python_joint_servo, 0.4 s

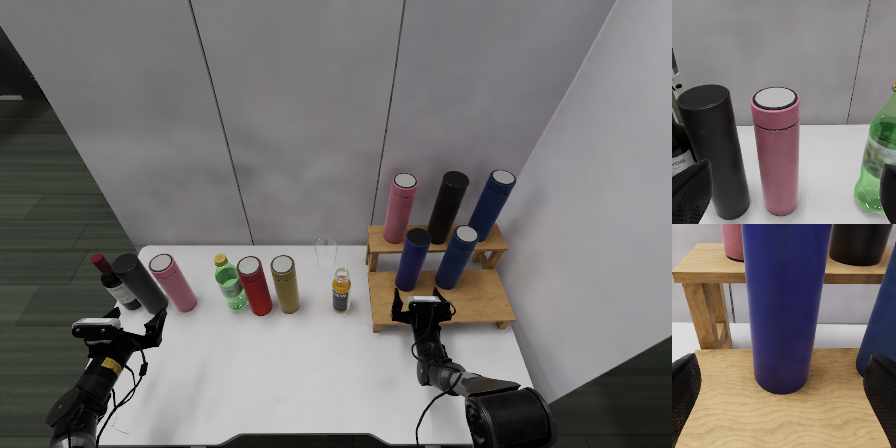R joints 10 97 -28 13 -49 -8, 414 -272 170, 97 2 -23, 2 -100 0, 93. L joints 35 56 -23 74 -35 -59, 305 372 256, 95 2 -30, 1 -100 -2, 94. Camera -48 -63 962, 66 0 -75, 1 -100 1
right.servo_j([0.182, 1.698, -0.496, 0.235, -0.859, -0.132])
right.gripper.move(0.093)
left.servo_j([0.603, 0.981, -0.402, 1.284, -0.618, -1.027])
left.gripper.move(0.094)

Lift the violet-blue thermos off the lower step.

right.servo_j([0.155, 1.780, -0.643, 0.218, -0.794, -0.131])
right.gripper.move(0.094)
left.servo_j([0.604, 0.981, -0.402, 1.285, -0.620, -1.029])
left.gripper.move(0.095)
